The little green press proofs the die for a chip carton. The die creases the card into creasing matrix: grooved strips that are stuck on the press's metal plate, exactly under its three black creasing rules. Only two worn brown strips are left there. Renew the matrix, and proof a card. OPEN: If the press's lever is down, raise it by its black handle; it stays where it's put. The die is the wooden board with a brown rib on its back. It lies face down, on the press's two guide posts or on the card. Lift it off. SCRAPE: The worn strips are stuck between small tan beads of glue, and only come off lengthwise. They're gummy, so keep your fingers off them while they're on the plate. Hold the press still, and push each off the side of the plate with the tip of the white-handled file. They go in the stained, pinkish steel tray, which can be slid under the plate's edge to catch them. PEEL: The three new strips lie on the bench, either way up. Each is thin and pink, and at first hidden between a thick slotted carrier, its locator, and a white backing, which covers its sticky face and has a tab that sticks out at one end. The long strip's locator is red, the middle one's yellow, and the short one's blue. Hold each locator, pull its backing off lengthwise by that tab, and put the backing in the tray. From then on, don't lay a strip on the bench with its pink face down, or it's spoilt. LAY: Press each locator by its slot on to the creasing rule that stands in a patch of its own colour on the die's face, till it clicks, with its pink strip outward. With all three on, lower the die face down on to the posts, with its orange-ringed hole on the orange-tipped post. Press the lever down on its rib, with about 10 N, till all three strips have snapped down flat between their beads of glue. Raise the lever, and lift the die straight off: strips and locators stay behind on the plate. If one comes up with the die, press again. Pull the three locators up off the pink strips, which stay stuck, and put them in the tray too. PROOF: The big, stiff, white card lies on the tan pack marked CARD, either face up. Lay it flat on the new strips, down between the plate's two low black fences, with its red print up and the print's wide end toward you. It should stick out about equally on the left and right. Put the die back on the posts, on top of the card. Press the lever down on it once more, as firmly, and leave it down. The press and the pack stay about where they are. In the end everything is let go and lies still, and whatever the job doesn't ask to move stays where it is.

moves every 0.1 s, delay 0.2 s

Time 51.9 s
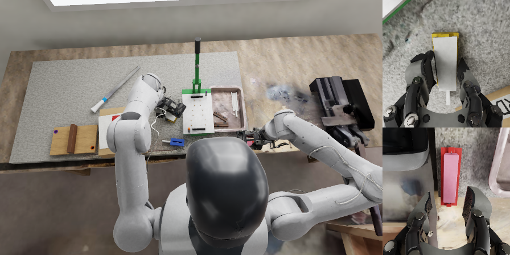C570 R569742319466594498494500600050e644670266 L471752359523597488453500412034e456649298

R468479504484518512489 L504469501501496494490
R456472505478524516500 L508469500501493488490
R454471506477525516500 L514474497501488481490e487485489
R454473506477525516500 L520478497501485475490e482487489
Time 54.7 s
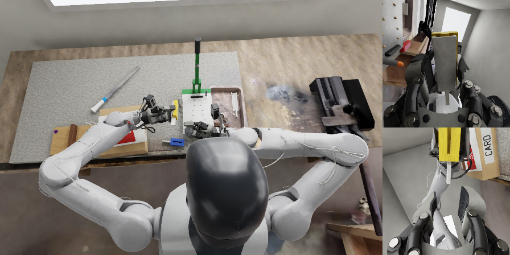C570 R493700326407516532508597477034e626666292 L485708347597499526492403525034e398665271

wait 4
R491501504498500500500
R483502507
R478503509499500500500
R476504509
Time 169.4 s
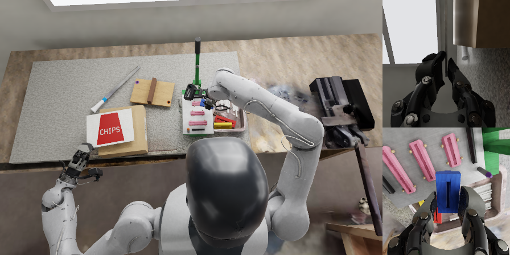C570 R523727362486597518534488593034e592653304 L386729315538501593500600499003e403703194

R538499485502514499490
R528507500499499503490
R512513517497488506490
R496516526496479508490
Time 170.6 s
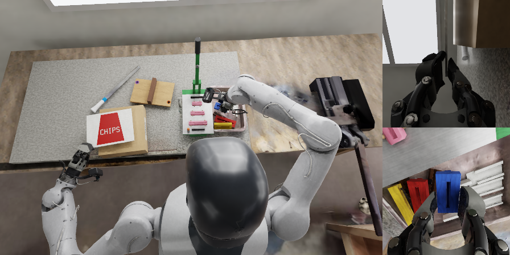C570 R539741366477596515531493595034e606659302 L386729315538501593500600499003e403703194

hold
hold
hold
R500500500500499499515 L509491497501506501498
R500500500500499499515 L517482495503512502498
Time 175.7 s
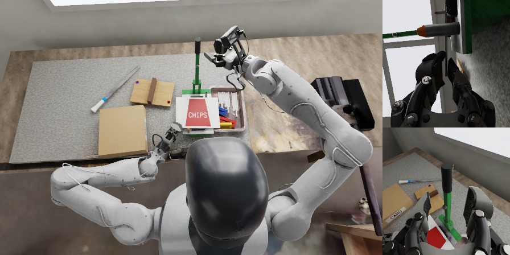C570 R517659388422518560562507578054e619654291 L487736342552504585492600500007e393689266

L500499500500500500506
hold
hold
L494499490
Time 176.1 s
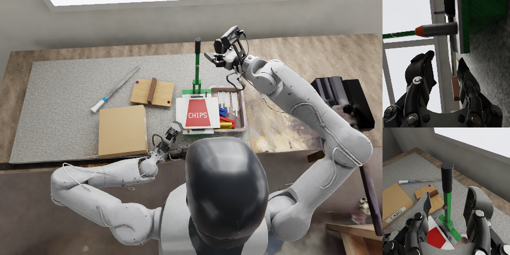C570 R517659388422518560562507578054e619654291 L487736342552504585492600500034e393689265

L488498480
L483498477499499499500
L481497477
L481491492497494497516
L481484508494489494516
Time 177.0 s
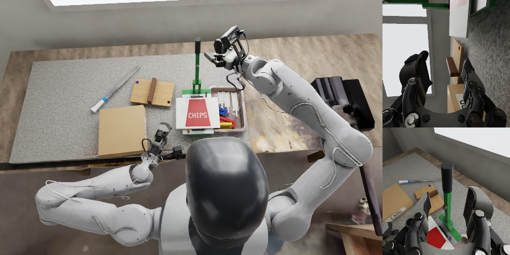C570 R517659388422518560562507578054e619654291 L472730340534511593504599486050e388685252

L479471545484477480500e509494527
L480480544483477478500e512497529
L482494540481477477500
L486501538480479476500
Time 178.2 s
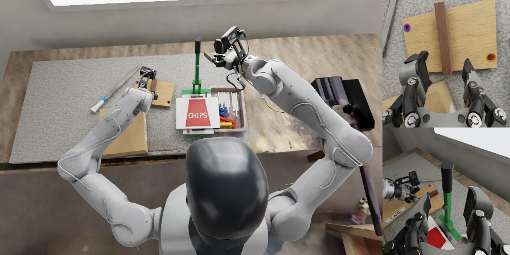C570 R517659388422518560562507578054e619654291 L449731383501583556597514478050e404684282

L500503505496497496500
hold
hold
hold
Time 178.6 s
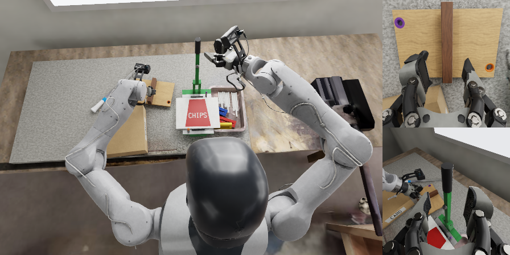C570 R517659388422518560562507578054e619654291 L448735387507587549599500486050e408686286

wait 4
L501507504
L503514509
L504523512
L503526513
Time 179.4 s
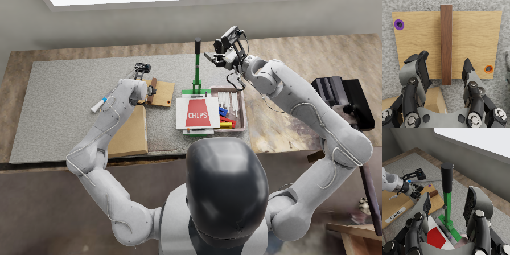C570 R517659388422518560562507578054e619654291 L448735388506587549599501486050e408686287

L502522509
L501515506
L500507503500499500460
L500503501500499500460
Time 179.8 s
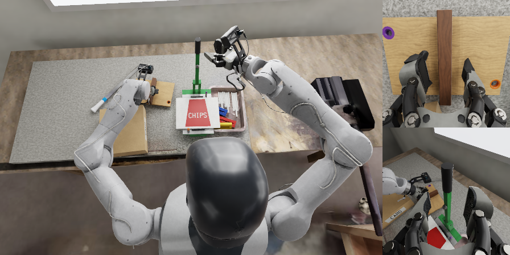C570 R517659388422518560562507578054e619654291 L449744393506587549599501486050e412690290

L501502500500500500472
L501502500500501500489
L501502500500501499489
L501502499500500499488
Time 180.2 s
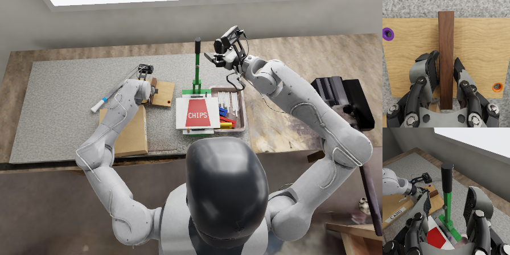C570 R517659388422518560562507578054e619654291 L449745393506587549599501487021e413690291

L501502499
L501502499
L501502499
L501502499
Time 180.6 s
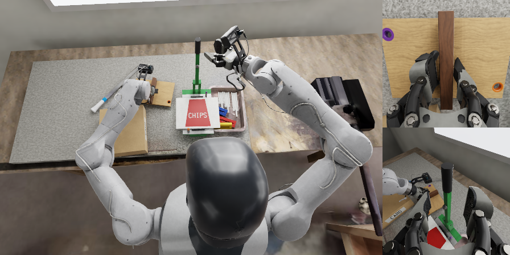C570 R517659388422518560562507578054e619654291 L449745394506587549599500487021e413690291

L501502499
L501502499
L501502499
L500502499
hold
L501488499
L501474499
L502451499502502500490
L502435498503504499490
L513440478506515496490
L523453459508525494490
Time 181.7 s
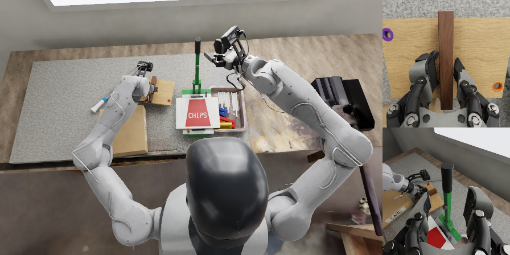C570 R517659388422518560562507578054e619654291 L450734391508588547599499484022e411687289

L526467447508529493490
L528472445509530492490
L532477446507532493490e481508473
L537479449506535496490e491508486
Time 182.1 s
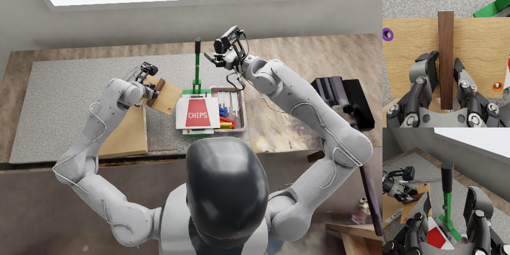C570 R517659388422518560562507578054e619654291 L461718373534582547586493449022e401684280

L546487462504537502490
L551493475503537507490
L558497485502537510490
L557500492502535512490
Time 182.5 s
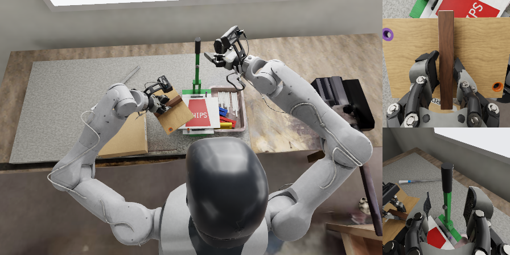C570 R517659388422518560562507578054e619654291 L479713354556579525547495412022e400686278

L552502505501524508490
L547502515501513504490e545482530
L532506517501505503490e531483518
L523507516
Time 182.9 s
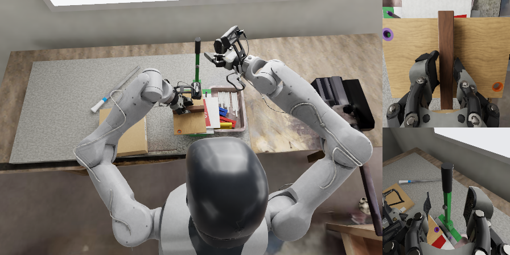C570 R517659388422518560562507578054e619654291 L501715352551586502506499400022e418683295

L511510513
L507512508
L502507505e500493500
L501500502e498490499
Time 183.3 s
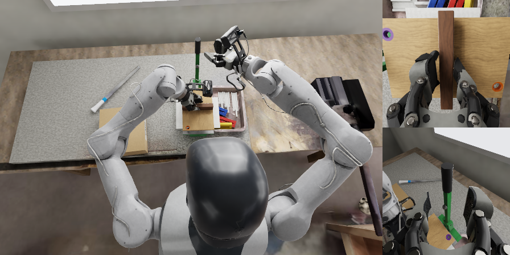C570 R517659388422518560562507578054e619654291 L510720357549587501503499400022e427680300

L498494504
L498495503
L499496503
L499496502
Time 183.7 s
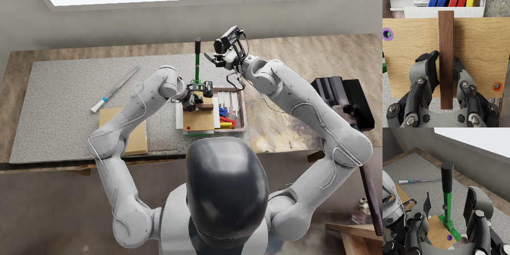C570 R517659388422518560562507578054e619654291 L510722358549587500503499400022e427679300

L500496502
L500495503
L500496503
L500496502
L500496502
L500496502
L499496502
R492502505 L500498503
R485504510 L500500505
R476508516 L500503504
R472508520 L500505503e498494499
R477507515 L500506502e498493499
R484505510 L498505502
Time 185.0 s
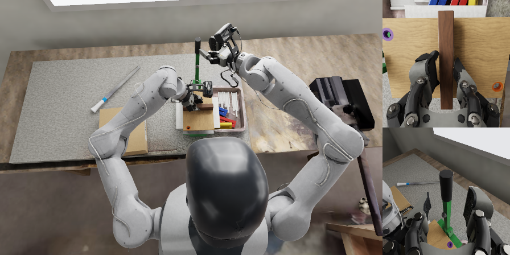C570 R511661393422518561562507578054e613654296 L510724358549587501503499400022e428680300

R493502505499500501470 L499507501
R498501501499500501470 L499510501
R500500500500500500481 L500510501
R500500500500500500495e498495498 L500509501
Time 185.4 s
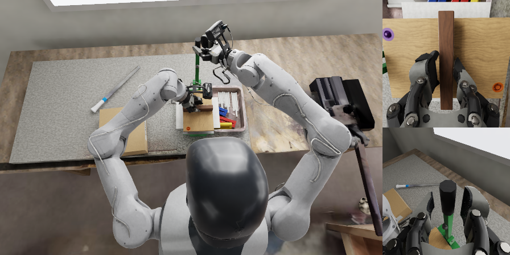C570 R506662397422518560562508578036e607654299 L510728359549587501503500400022e427679300

Re498495498 L500503501
hold
hold
hold
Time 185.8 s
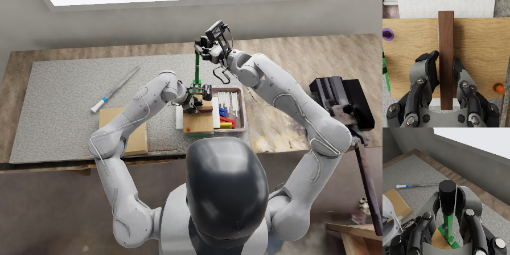C570 R506662397422518560562508578025e606653299 L510730359550587501503500400021e427681300

L500501501501500500525
L500500500501500500525
L499499501501500500518
L498498502
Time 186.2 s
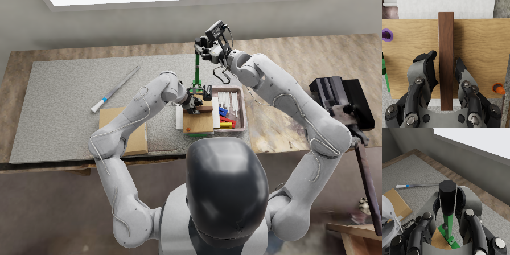C570 R506662397422518560562508578025e606653299 L511731359550587501503500400035e427681300

L492488502
L487478502
R501500486504499497500 L475473502501495501500
R501500473508497494500 L466475501501491501500
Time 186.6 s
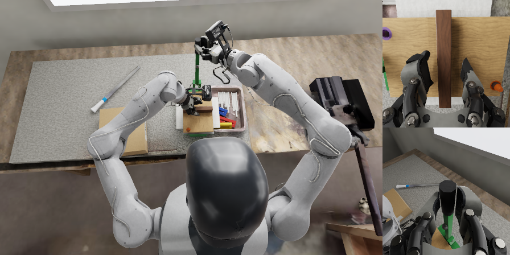C570 R506662397422518560562508578024e607653298 L509729358550587501503499400045e425680299

R501502459511495491500 L449478500501484500500
R501504452513494489500 L438480498501478500500
R501507452513492488500 L438485497502478501500
R502509456513492489500 L447488496502481500500
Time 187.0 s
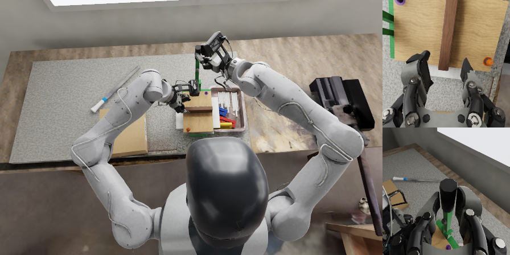C570 R506663385421518559559491581024e613650293 L493720357549587509521499402045e414676291

R502512460513493490500 L464492497501488500500
R501513463513493490500 L477494499501492500500
R501517463514492489500 L490496500501497501500
R502520462515492488500 L495496501
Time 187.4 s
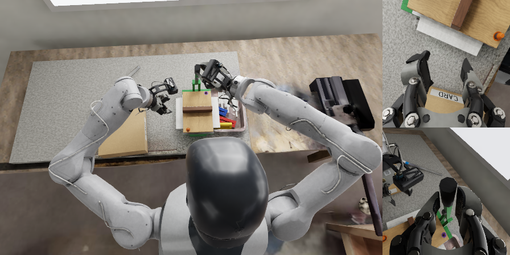C570 R507667368418519554546466582024e620648285 L474717355545587521544499410045e402676279

R502524462517491488500 L498497501
R501527463518490488500 L499497501e500491498
R501529467517491489500 L499497501e500489498
R501529470517491489500e511509494 L498497502
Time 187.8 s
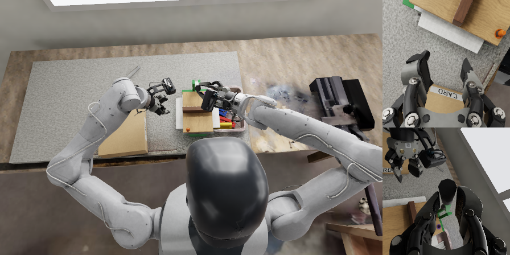C570 R507675353415521549528439574025e626648280 L473717355545587522545499411045e400675278

R501530473516492489500e509509497 L498497502
R501531476515492491500 L498497501
R501538477517491490500 L499497501
R502542477519490489500 L499497501
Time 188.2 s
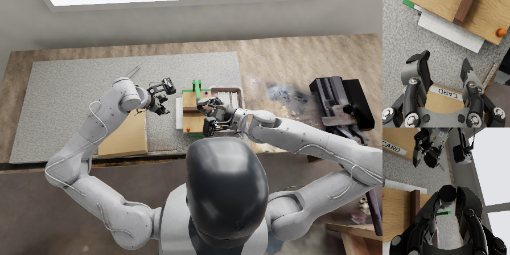C570 R508687342413522544507418556025e629651278 L473717355544587522545500411045e401673278

R501545480518490489500 L499497501
R500546483518491490500 L499498502
R500548486517491490500 L499498502e500492498
R501549488516491490500 L499498501e500491498
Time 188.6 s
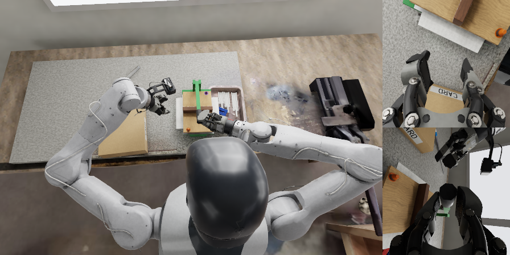C570 R508702334410522538488405528025e628652280 L473717355544587522545500411045e401673278

R501539493512493492500 L498498501
R501529496507495495500e493508513 L499498501
R500521499506496497500e495509511 L499498501
R500520500506497497500 L499498501
